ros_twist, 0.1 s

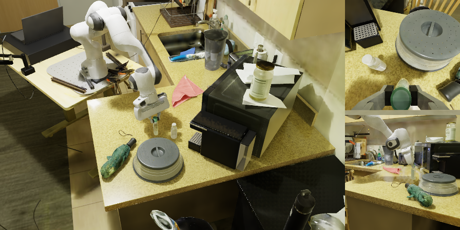R 730 -165 127, 35 -6 -93, -22 -98 -2, 23. Camera 1673 -1083 1240, -51 58 -64, 75 67 0

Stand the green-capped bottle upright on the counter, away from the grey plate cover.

twist: {linear: {x: -0.088, y: 0.119, z: 0.001}, angular: {x: 0.02, y: 0.00, z: 0.16}}
gripper: {position: 0.021}
